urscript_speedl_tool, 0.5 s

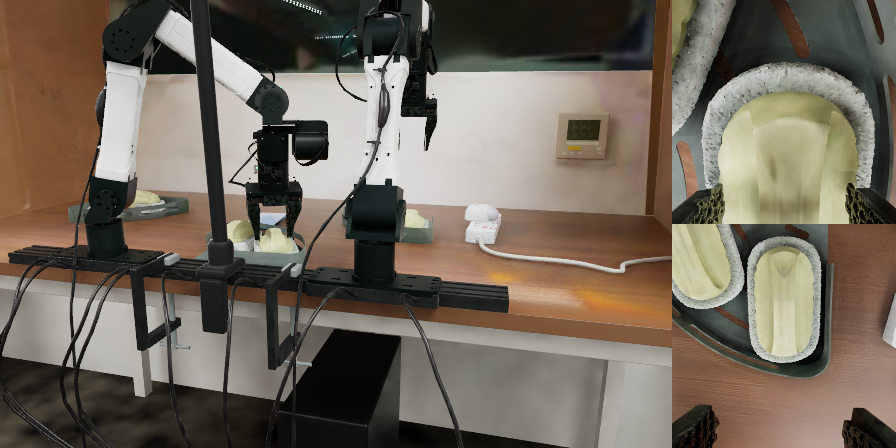R 161 82 1123, 3 99 16, 98 0 -19, 51. L -119 237 978, -3 99 16, 98 0 21, 50. Camera 288, 0 22 97, 100 0 0

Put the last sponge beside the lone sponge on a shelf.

speedl(in_tool([0.000, 0.000, 0.000, 0.00, 0.00, 0.00]), a=5) # right
rq_move(104) # right
speedl(in_tool([0.008, 0.005, -0.082, 0.00, 0.00, 0.00]), a=5) # left
rq_move(102) # left
